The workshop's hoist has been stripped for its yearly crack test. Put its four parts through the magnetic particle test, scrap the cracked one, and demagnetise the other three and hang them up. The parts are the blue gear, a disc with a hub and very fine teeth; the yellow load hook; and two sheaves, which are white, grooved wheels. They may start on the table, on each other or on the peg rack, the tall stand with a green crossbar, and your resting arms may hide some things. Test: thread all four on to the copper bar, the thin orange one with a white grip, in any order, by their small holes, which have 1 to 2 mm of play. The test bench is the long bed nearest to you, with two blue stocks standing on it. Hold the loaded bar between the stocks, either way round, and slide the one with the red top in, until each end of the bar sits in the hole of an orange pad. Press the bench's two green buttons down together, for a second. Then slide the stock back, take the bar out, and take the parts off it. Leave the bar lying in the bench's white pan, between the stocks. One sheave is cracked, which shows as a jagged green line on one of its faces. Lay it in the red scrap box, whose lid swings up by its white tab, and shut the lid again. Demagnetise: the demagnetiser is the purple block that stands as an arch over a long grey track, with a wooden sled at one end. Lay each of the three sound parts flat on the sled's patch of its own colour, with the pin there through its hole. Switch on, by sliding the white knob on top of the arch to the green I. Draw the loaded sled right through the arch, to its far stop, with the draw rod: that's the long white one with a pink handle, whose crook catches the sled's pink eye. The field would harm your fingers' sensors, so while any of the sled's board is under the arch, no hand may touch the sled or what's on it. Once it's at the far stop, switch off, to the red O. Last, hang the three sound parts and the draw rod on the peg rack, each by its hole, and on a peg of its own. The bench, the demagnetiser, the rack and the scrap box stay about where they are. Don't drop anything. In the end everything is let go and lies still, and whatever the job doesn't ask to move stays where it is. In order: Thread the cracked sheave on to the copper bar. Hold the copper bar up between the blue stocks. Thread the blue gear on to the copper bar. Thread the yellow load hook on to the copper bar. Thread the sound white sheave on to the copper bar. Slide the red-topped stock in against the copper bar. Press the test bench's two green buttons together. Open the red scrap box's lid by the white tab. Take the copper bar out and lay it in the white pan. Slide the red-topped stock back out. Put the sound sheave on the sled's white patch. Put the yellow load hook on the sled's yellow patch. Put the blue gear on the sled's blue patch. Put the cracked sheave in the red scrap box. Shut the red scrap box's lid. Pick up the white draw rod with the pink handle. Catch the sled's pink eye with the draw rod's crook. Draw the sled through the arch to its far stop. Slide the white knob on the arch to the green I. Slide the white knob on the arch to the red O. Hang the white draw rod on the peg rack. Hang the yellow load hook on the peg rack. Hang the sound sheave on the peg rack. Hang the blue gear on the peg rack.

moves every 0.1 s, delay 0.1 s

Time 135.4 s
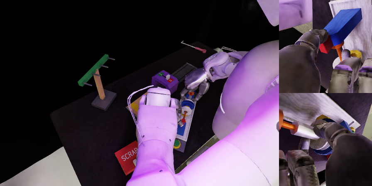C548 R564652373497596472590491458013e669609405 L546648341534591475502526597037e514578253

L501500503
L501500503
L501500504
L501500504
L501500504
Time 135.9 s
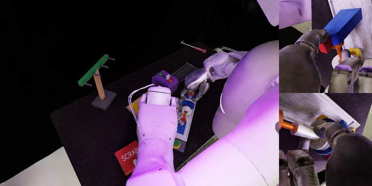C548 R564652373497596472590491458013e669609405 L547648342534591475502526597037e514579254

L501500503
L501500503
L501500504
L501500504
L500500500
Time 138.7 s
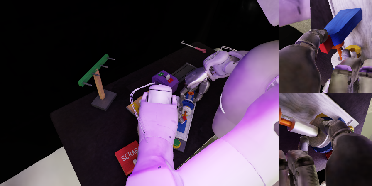C548 R565650373497596471590490459029e669609405 L547647344534591475501526597037e513580256

R500487502 L500497498
R500489502 L500498498
R500490502 L499498498
R500490502 L499498498
R500491501 L500498499
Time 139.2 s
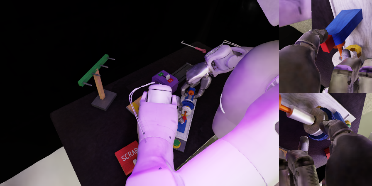C548 R565643374497596471590490458029e669608407 L547646343533591475501526597037e513579255

R500492501 L500498499
R500493501e499494506 L500498499
R500497501e499494506 L500496499
L500494499
L500495499
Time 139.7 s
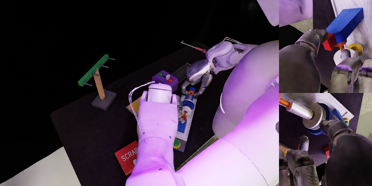C548 R565641374497596471590490458029e668606408 L547644343534591475501526597037e513578254

L500496499
L500496499
L499496499
L499496499
L500496499
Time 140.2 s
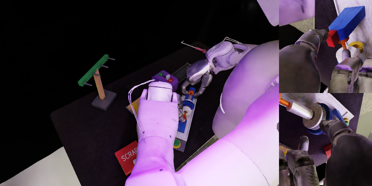C548 R565641374497596471590490458029e668606408 L547642343534591475501526597037e513577254

L500496499
Re499495504 L500496500
Re499495505 L500496500
L500497499
L499497499
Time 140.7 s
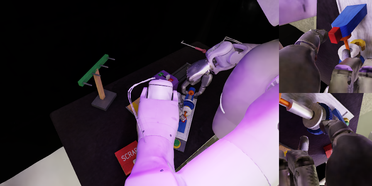C548 R565641374497596471590490458029e668605409 L547640343534591475502526597037e513576254

L499496499e497494501
L500496499e497493501
L500498500
hold
hold
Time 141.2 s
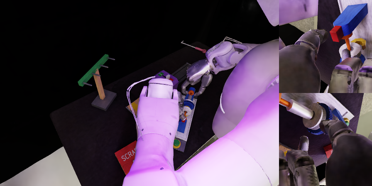C548 R565641374497596471590490458029e668605409 L547639343534591475501526597037e512574254

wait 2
L500484500499500500462
L500469500499500500462
L499467500500500501495
L499467499
L499481499
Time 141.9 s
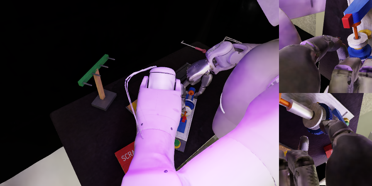C548 R565641374497596471590490458029e668605409 L547625343533591475502526596000e512570253

L499496500
hold
hold
L498504499500499499500e501500498
L493513497501496499500e504499493
L487524494502494499500e506498488
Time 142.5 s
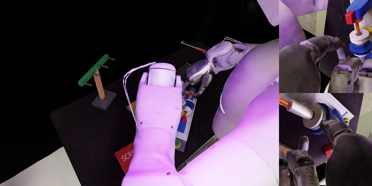C548 R565641374497596471590490458029e668605409 L546625342534591476500526597000e512568251

L483532489502492499500e508496485
L483536482502492500500e509494483
L483537478501493501500e508491485
L485533476500494501500e506491488
L488526479501496501500e505492491
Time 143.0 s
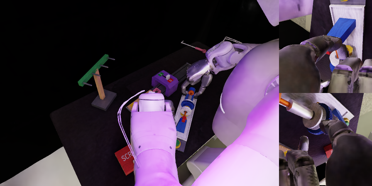C548 R565641374497596471590490458029e668605409 L537643334537592484487522597000e516566244

L493516486e502494495
L498505494e501498499
hold
hold
hold
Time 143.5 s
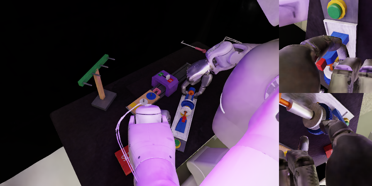C548 R565641374497596471590490458029e668605409 L535648330537592486484521596000e517564242

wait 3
L502504500501499500500e501502499
L509512500505499497500e504507497
L515519498510498493500e507512493
L518523493513496492500e511514490
L519523487513495493500e514512487
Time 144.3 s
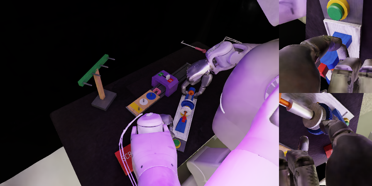C548 R565641374497596471590490458029e668605409 L539654329543590497483511598000e519567240

L516519485510495494500e513510488
L510511489506497496500e508506493
L504504496e503502497
hold
hold
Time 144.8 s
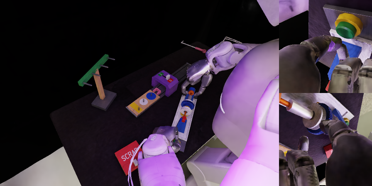C548 R565641374497596471590490458029e668605409 L545661324549587511478500597000e524571236

hold
hold
R500500500500500500469
R500500500500500500469
hold
hold
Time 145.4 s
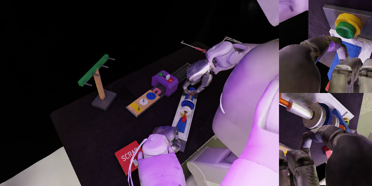C548 R565641374497596471590490458000e671604409 L545661324549587511478500597000e524571236

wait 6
R505502515501502501500e510498499
R518505548505506502500e532491497
R532508570509508501500e545483496
R530506556508506500500e536484496
R514502523504502499500e515493498
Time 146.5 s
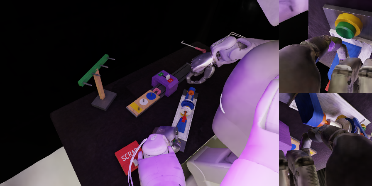C548 R575643397493598481586497450000e681601408 L545661324549587511478500597000e524571236

R503501504
hold
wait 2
R498517503501501501500e500505496
R498551505502503502500e500513490
R501557501502502502500e500514488
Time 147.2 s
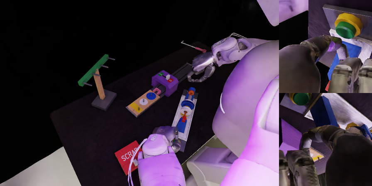C548 R575654400491598484585499447000e684601407 L545661324549587511478500597000e524571236

R502527498e500507494
R500504499
hold
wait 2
R500502500 L500501500
R500503500 L500503500
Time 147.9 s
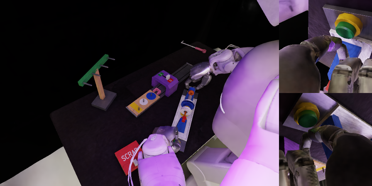C548 R575661400491598485585500447000e684604405 L545661324549587512478500597000e524571236

R500503500 L500504500
R500503500 L500504500
R500504500 L500503500
R500504500 L500503500
R500504500e499496504 L500504500
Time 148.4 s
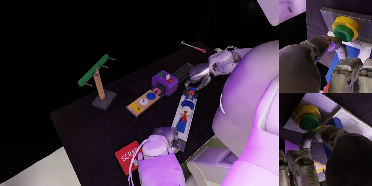C548 R575662400491598485585500447000e683604405 L545663325549587512478499597000e525573236

R500503500e499495505 L500504500
R501503501 L500504500
R501504500 L500504500
R500504500 L501504500e497500503
R500503500 L501504500e496499503
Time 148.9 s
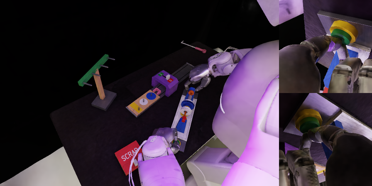C548 R575664400491598485585500447000e683603405 L545665325549586512478500598000e525575236

R500502500 L499502500
R500502500 L499502500
R500502500 L499502500
R500502500e499496504 L499502500
R500502500e498495505 L499502500
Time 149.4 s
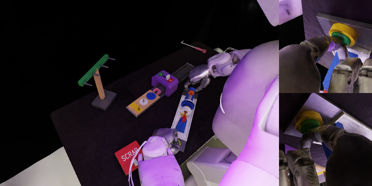C548 R575665400491598485585500447000e683603405 L545666325549586512478499598000e525575237

R500500500 L500500500
hold
hold
hold
hold
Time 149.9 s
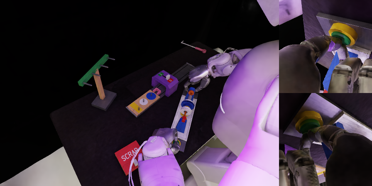C548 R575665400491598485585500447000e682602407 L545665325549586512478499597000e525575237

R500501500
R500502500
R500502500
R500502500
R501502500
R501502500
R500502500
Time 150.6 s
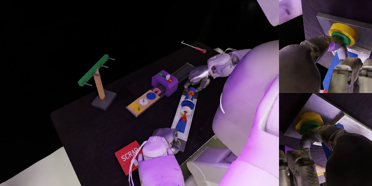C548 R575666400490598485585500447000e682602407 L545665325549586512478499597000e525575237

R500502501
R500502501e499496504
R500500500
hold
hold
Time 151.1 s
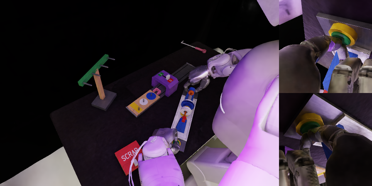C548 R575666400490598485585500447000e682601408 L545665325549587512478499597000e524575237

hold
R500501500 L500501500
R500502500
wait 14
R500488500500500500534 L500489500500500500534
R500474500500500500534 L500477500500500500534
R500469501500500501518 L500473499500501499519
R500469501 L499472500
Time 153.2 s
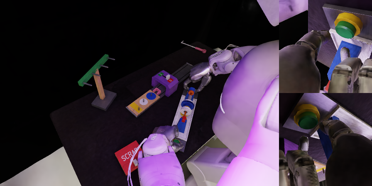C548 R575659400491598485585500447030e683599408 L545659325549586511478500598031e522569237

R499482501 L500484500
R499495501 L500497500
hold
hold
hold
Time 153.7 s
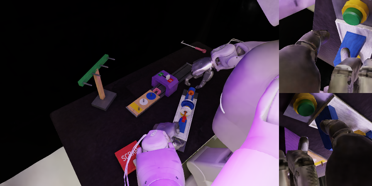C548 R575653400490598485585500447031e684597409 L545654325549586511478500598032e520562239

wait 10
Le499498500
L498500500500500501500e499497501
L495500499500501503500e498496502
L493500498500502503500e497495503
L491501498499502503500e497494503
L488501497499502505500e497493504
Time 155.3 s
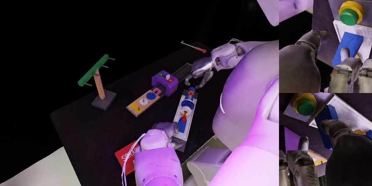C548 R575653400490598485585500447031e684597409 L543654324547588510480499598032e519560239

L485500496498502506500e497490503
L482500495498502506500e497489503
L479500492498502507500e498488502
L476498491498501508500e499486501
L472498489497500508500e501485500
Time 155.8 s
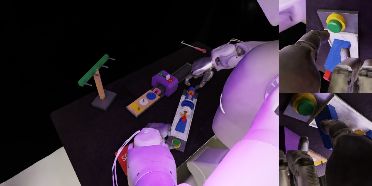C548 R575653400490598485585500447031e684597409 L533654321537593505484501599032e517555241

L470497488497500509500e503486497
L469495486498499509500e505486495
L466493485498497509500e508486492
L466492484498496509500e510488490
L467492482499495508500e511489489
